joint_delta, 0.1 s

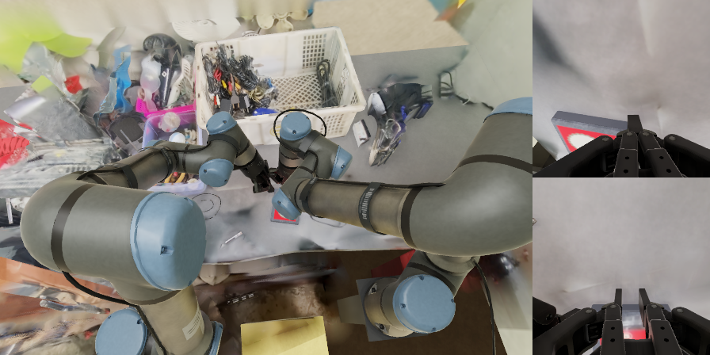R joints -45 -105 -125 -44 95 57, 392 -91 15, -10 2 -99, -23 -97 0, 20. L joints -104 -112 -117 -53 64 -92, 388 -30 19, -29 -39 -88, 95 -23 -21, 0. Camera 5 3 952, 42 -2 -91, -10 -99 -2

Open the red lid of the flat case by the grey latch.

R509510492508486510481 L498499500503499498501
